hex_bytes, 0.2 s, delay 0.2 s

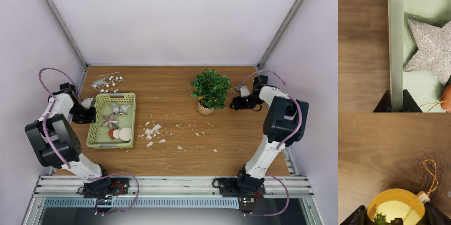R 369 823 524, -27 92 30, 96 21 20, 47. L -383 779 410, 11 99 13, 99 -12 3, 6. Camera 849, 0 86 51, 100 0 0

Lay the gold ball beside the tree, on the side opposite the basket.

8047FD7F680080080046F8037FE7FA7FF8098039EB
